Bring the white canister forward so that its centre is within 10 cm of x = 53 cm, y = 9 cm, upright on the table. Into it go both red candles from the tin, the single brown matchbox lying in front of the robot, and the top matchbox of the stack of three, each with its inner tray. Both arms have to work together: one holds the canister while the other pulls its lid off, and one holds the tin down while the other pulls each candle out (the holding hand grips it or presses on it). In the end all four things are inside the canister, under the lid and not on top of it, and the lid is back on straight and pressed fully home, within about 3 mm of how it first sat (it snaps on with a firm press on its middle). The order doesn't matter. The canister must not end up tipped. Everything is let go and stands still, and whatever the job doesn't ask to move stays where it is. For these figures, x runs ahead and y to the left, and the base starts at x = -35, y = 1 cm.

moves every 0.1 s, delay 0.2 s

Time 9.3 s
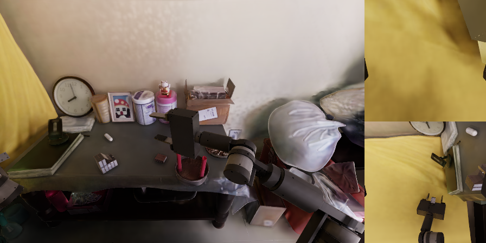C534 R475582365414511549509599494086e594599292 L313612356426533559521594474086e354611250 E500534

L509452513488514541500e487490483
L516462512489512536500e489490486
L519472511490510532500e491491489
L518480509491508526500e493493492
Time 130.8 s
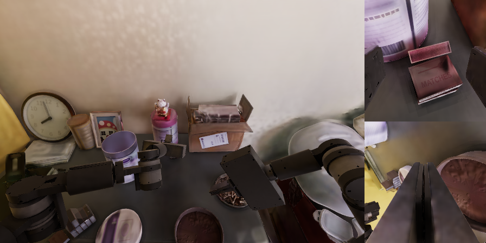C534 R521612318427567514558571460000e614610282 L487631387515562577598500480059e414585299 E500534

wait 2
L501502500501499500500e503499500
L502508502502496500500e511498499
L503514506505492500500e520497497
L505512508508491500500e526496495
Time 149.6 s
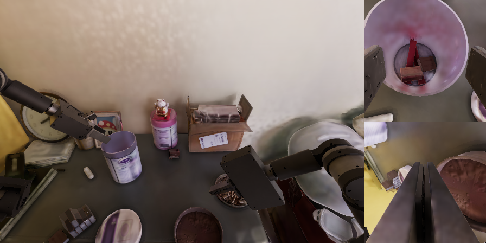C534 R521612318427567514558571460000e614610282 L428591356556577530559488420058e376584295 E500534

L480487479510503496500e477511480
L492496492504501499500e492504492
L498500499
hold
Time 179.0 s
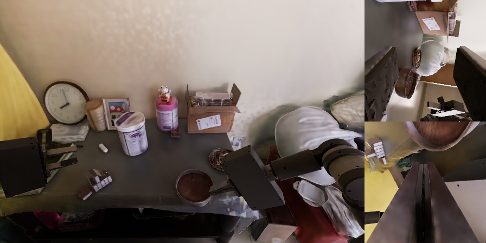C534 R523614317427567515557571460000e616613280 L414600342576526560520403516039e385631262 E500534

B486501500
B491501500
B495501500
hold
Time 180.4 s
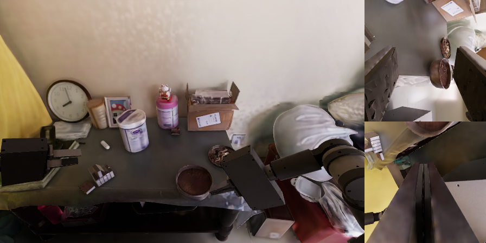C534 R525610320427567516557571459000e617609283 L417600346570547554560420493039e374620269 E500534

L478526496506515536500e468471500
L478522496503512528500e476477498
L484514497501507516500e486486498
L493505499501503506500e494495498
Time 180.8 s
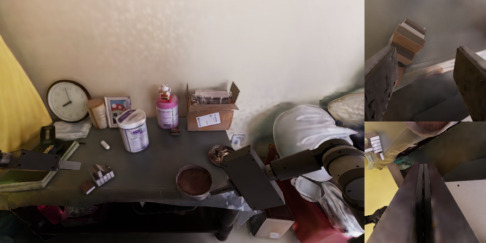C534 R525610320427567516557571459000e617609283 L410610344548574547587466466039e360608271 E500534

hold
hold
hold
hold
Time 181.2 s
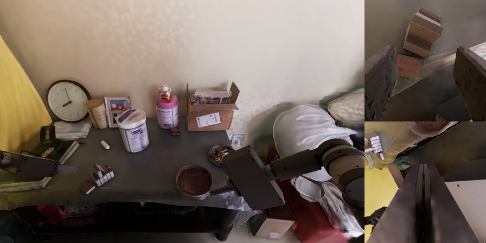C534 R525610320427567516557571459000e617609283 L407613344542578546589475461039e357605270 E500534

L500505501499501502500e500499502
L501520502498505509500e501497504
L500534503497509516500e501494506
L497541503496510519500e502493508
L495538502496510518500e502494508
L496525501497507513500e502496505
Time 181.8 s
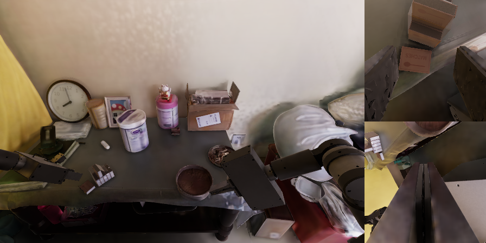C534 R525610320427567516557571459000e617609283 L407623344533586540588488453039e357604272 E500534

L498509500499503505500e501498502
hold
hold
hold
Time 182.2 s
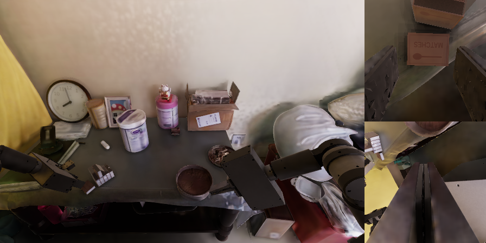C534 R525610320427567516557571459000e617609283 L406632345522591535584500446039e358602274 E500534

hold
L500500500500500500522
L500500500500500500522
L500500500500500500507
hold
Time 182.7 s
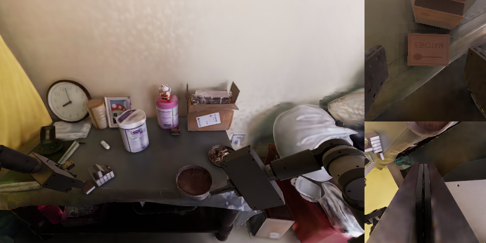C534 R525610320427567516557571459000e617609283 L406632345523591535584500446058e358602274 E500534

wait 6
L504512504e503505498
L510535511500501500500e507513494
L511541510e508514492
L505521504e504507496
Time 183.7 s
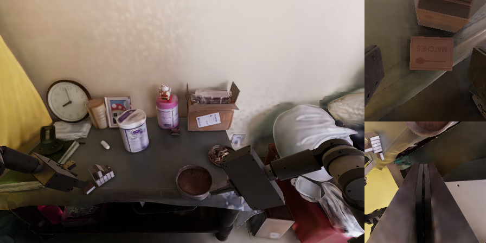C534 R525610320427567516557571459000e617609283 L407635347523591536584500446061e358603273 E500534

L501504501
hold
hold
hold
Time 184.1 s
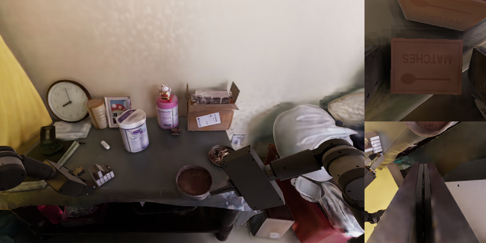C534 R525610320427567516557571459000e617609283 L409644348523591534584500446061e360606271 E500534

L500500500500501500494
L500500500500501500494
L500500500500500500488
L500500500500500500488
L500500500500500500488
L500500500500500500488
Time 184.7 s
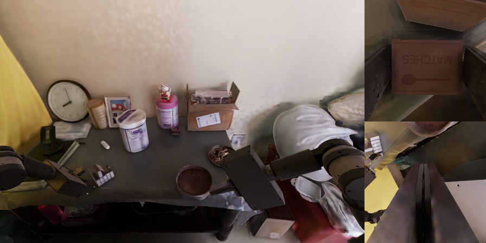C534 R525610320427567516557571459000e617609283 L409644348523591534584500445049e360606272 E500534

L500500500500500500488
L500500500500500500488
L500500500500500500494
L500500500500500500494
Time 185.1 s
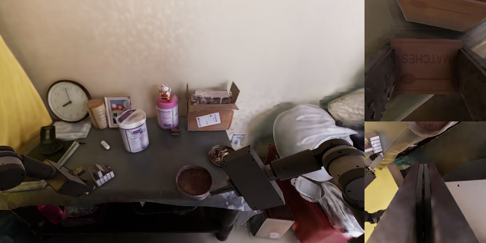C534 R525610320427567516557571459000e617609283 L409644348523591534584500445040e360606272 E500534

L500500500500500500494
L500500500500500500504
hold
hold
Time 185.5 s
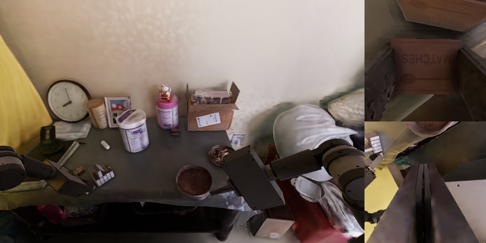C534 R525610320427567516557571459000e617609283 L409644348523591534584500445040e360606272 E500534

L499495499500500500508
L498490498
L498488498
L498488497
L498488497
L498488498
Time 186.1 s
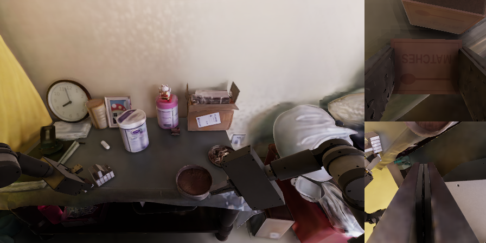C534 R525610320427567516557571459000e617609283 L408640348523591535584500445040e360605272 E500534

L499493499
L500498500
hold
hold
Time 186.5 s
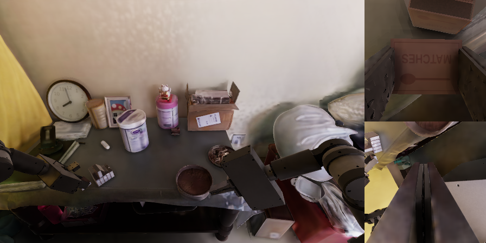C534 R525610320427567516557571459000e617609283 L408636347523591535584500445040e359604273 E500534

L500500499500498498500e499501499
L501500498498493494500e498503495
L501501496496487489500e497505491
L501500495494481484500e495507486
L500500494493477480500e494508482
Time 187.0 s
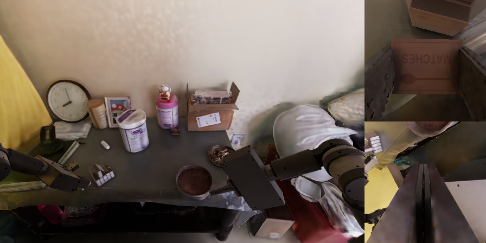C534 R525610320427567516557571459000e617609283 L408636347526590535587494452040e358604272 E500534

L499498495492474477500e494509479
L497496495490472476500e494508478
L495494495489472477500e494507479
L493494496490474478500e495506479
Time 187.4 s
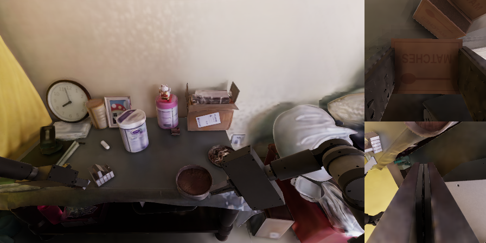C534 R525610320427567516557571459000e617609283 L408635345539584537592462488040e356608265 E500534

L492493497491477479500e495506479
L492493498491480482500e496504483
L494494498493485487500e497502488
L496496499497491493500e498501492
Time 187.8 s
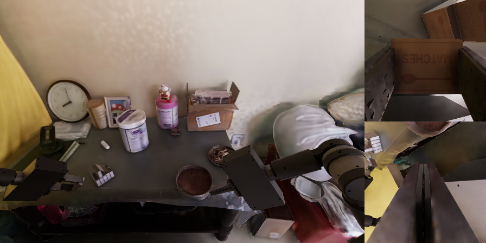C534 R525610320427567516557571459000e617609283 L405632343550576541573437527040e354610257 E500534

L498499500499497497500e499501496
hold
hold
hold
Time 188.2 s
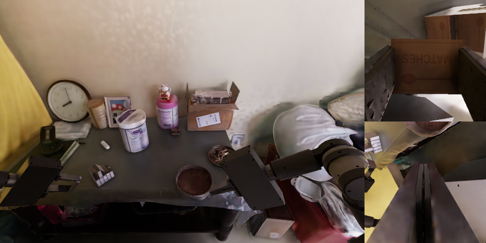C534 R525610320427567516557571459000e617609283 L404631343553573543563432538040e353611254 E500534

hold
L500500500499499499500e500500499
L501500500498496497500e500501498
L503500501497493494500e500502496
L505501502495490491500e501503495
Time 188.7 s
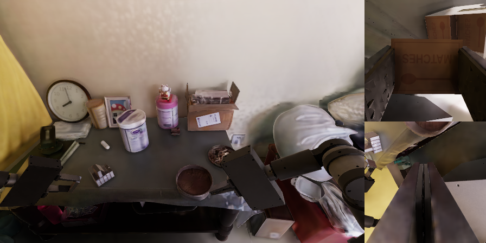C534 R525610320427567516557571459000e617609283 L404631343553573543562432539040e353611253 E500534

L506501502493488489500e501503494
L507500502492486487500e501503493
L507500503491484485500e501504491
L507500503489483483500e502504490
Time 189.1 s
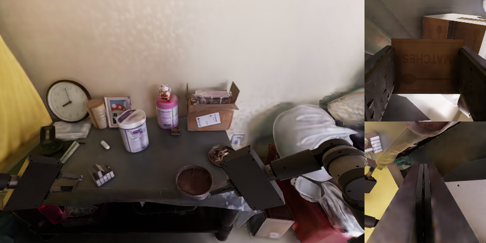C534 R525610320427567516557571459000e617609283 L405631344556569546544428554040e353612251 E500534

L506500503488482481500e502504489
L506500504488481480500e502505488
L505500503487481479500e502504487
L504500503486481479500e502504487
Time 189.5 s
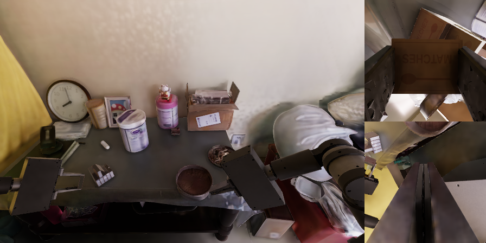C534 R525610320427567516557571459000e617609283 L408631345560562551508432573040e354614247 E500534

L503499503486481479500e502504487
L502499503487482479500e502503487
L501499503487483479500e502503487
L500499503488484480500e502502488
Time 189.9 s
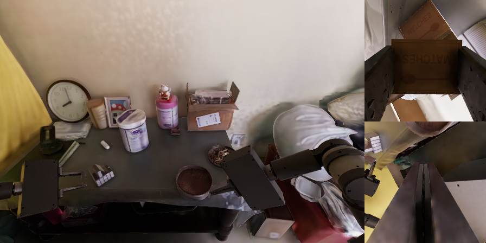C534 R525610320427567516557571459000e617609283 L410631347563554556466453582040e355615242 E500534

L499499502489486482500e501502489
L499500501490488484500e501501491
L498499502491490486500e501501492
L498500501493492488500e501501494
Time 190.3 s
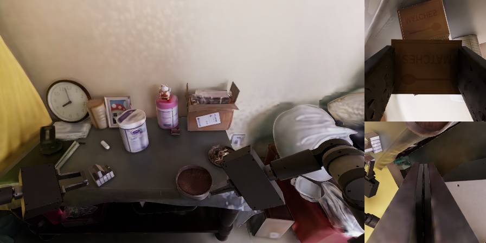C534 R525610320427567516557571459000e617609283 L410630348563546562438482577040e355616237 E500534

L499500501495494492500e501501494
L500500500497496495500e501500497
Le500500498
hold
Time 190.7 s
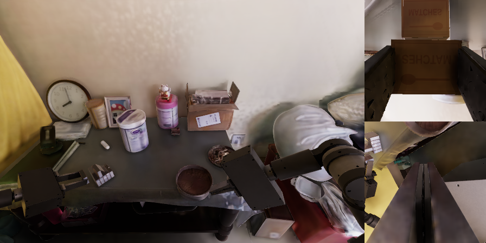C534 R525610320427567516557571459000e617609283 L410630348563543565429499570040e355617234 E500534

hold
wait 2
L504502505e502501506
L512505515e506504516
L514504517e507505518
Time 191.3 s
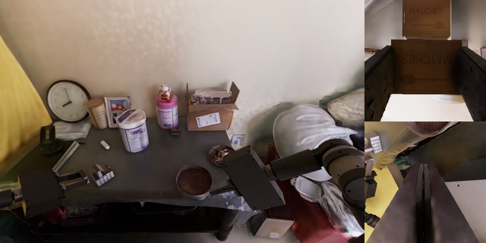C534 R525610320427567516557571459000e617609283 L410630349563542565428500570040e356617234 E500534

L507501508e504502510
L501500502
hold
hold
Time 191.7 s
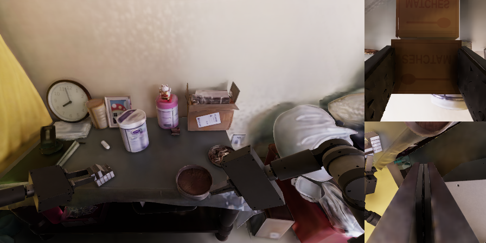C534 R525610320427567516557571459000e617609283 L414631353563542565428501570040e358618239 E500534

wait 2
L501500501
L502500501
L502500502
L501500502
L501500502
L501500502
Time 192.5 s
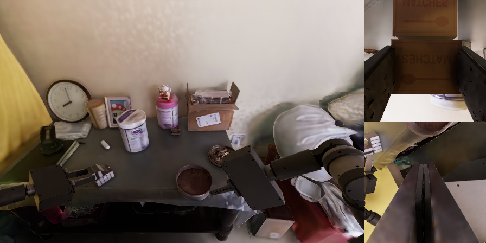C534 R525610320427567516557571459000e617609283 L414631354563542565428500570040e358618239 E500534

L502500502
hold
L501501500
L500502500
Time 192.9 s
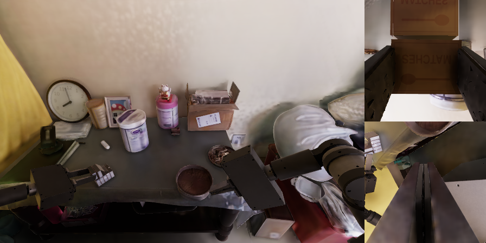C534 R525610320427567516557571459000e617609283 L415631354563542565428500570040e358619240 E500534

Le505504502
Le505504502
hold
hold
hold
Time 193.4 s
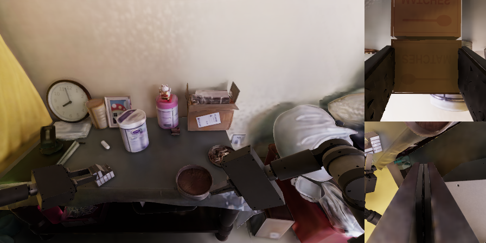C534 R525610320427567516557571459000e617609283 L415632354563542565428501570040e359620240 E500534

Le500500501
L501501500e500500501
L501502500e500500501
Le500500501
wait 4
L500500500500500500520
L500500500500500500520
L500500500500500500506
hold
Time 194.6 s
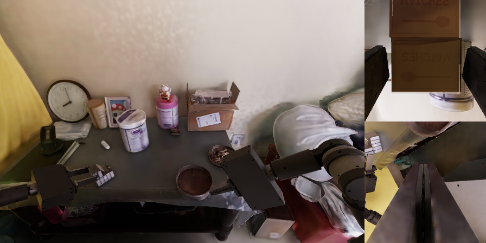C534 R525610320427567516557571459000e617609283 L415632355563542565428500569056e359620240 E500534

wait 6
L496498496
L492496492
L494498495
L494497494
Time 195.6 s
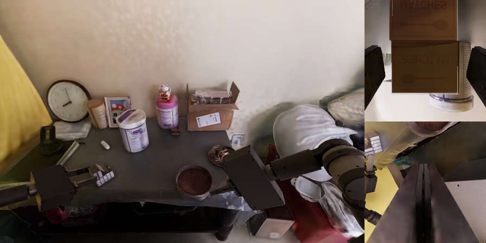C534 R525610320427567516557571459000e617609283 L414632354563542565428500569060e359619239 E500534

L492495492
L494497494
L495496495
L494492493
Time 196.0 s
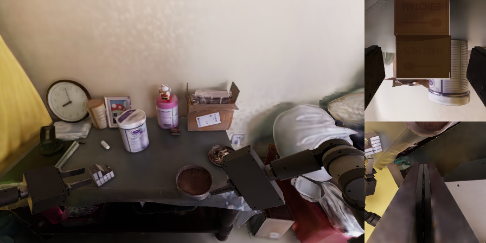C534 R525610320427567516557571459000e617609283 L411630351563542565428500569060e357618236 E500534

L496494495
L496494496
L495491495
L496494496
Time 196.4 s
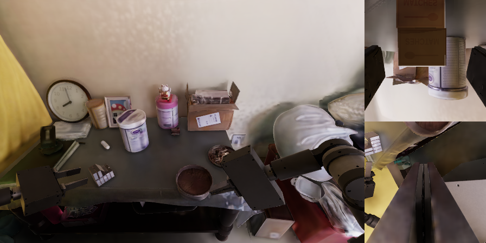C534 R525610320427567516557571459000e617609283 L409628349563542566428500569060e356617235 E500534

L496493496
L495490494
L496493496
L496494496
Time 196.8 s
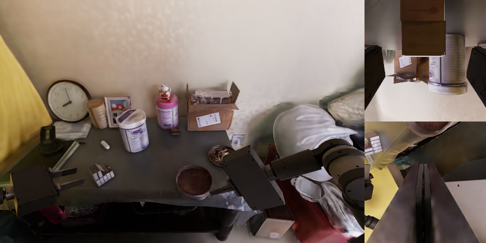C534 R525610320427567516557571459000e617609283 L407624347563542565428500569060e354616234 E500534

L495491495
L497494497
L499498499
hold
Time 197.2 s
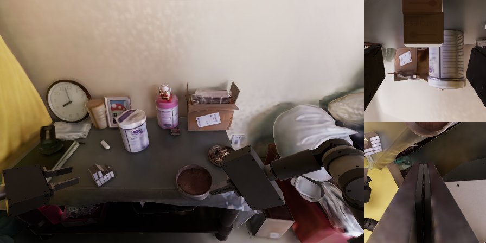C534 R525610320427567516557571459000e617609283 L405621345563542566428500569060e352614232 E500534

hold
hold
hold
hold
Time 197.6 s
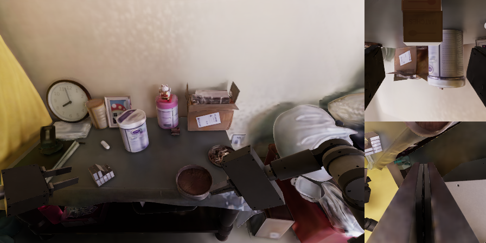C534 R525610320427567516557571459000e617609283 L405621345563542566428500569060e352614232 E500534

hold
hold
hold
hold
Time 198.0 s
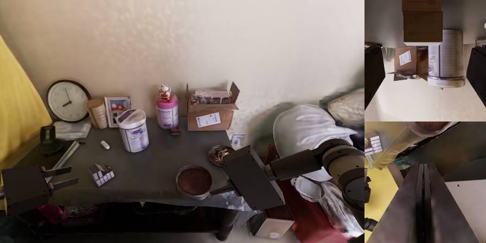C534 R525610320427567516557571459000e617609283 L405621345563542566428500569060e352614232 E500534

hold
hold
hold
hold
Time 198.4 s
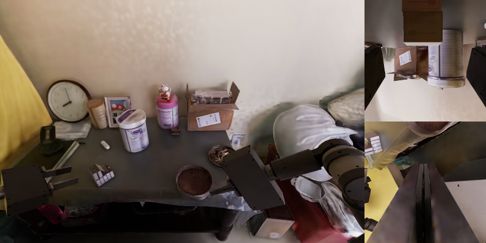C534 R525610320427567516557571459000e617609283 L405621345563542566428500569060e352614232 E500534

done
